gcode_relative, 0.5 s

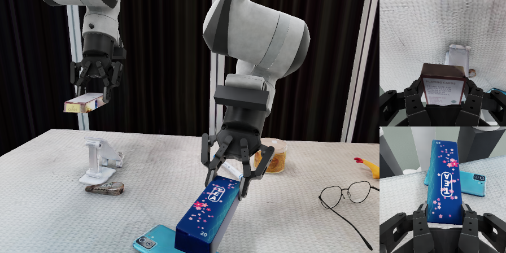R 346 -36 77, -63 22 -74, 28 96 5, 44. L 583 308 178, -44 0 -90, -4 -100 1, 58. Camera -101 -28 333, 94 12 -31, 13 -99 0

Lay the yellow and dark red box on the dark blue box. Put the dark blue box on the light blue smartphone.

T1 G91 G1 X-36.1 Y1.5 Z-4.2 A0.1 B-0.1 C-30.0 S4.2
T2 G91 G1 X-112.4 Y-90.6 Z-14.9 A-0.2 B0.1 C24.8 S18.4
